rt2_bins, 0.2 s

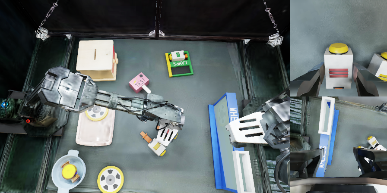R -125 -218 311, -17 -3 -98, -17 99 0, 57. L -61 -60 31, -1 -1 -100, -91 41 1, 40. Camera -201 28 784, 36 2 -93, 4 -100 -1

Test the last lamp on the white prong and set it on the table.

0 128 128 128 128 128 128 27 128 128 128 128 128 127 255
